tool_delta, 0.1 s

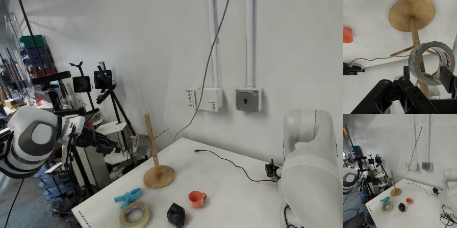R -280 343 657, 61 66 43, -49 -11 87, 48. Camera 600, -5 33 94, 99 15 0

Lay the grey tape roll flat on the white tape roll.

R491506513500491499501
